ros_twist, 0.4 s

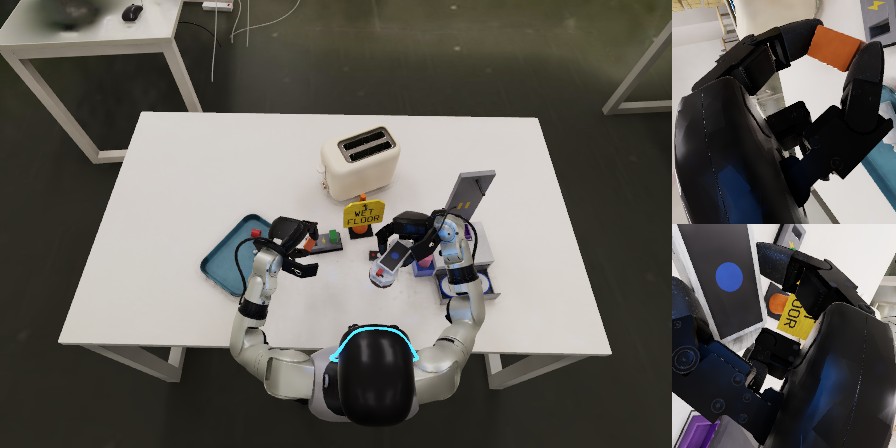R 288 -86 181, -47 26 -84, 47 88 1, 46, tips 3 56 133, 1 112 129, -40 45 61. L 336 122 144, 16 -40 -90, -81 47 -35, 29, tips -3 -68 131, -3 -103 133, -41 -42 56. Camera -120 48 1046, 50 1 -87, 1 -100 0

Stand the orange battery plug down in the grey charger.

right_twist: {linear: {x: 0.000, y: 0.000, z: 0.000}, angular: {x: 0.00, y: 0.00, z: 0.00}}
right_gripper: {position: 0.000}
right_thumb: {thumb_x: 0.000, thumb_y: 0.000, thumb_z: 0.000}
right_index: {index_x: 0.000, index_y: 0.000, index_z: 0.000}
right_middle: {middle_x: 0.000, middle_y: 0.000, middle_z: 0.000}
left_twist: {linear: {x: 0.058, y: 0.005, z: -0.045}, angular: {x: -0.26, y: 0.39, z: 0.54}}
left_gripper: {position: 0.000}
left_thumb: {thumb_x: 0.000, thumb_y: 0.000, thumb_z: 0.000}
left_index: {index_x: 0.000, index_y: 0.000, index_z: 0.000}
left_middle: {middle_x: 0.000, middle_y: 0.000, middle_z: 0.000}
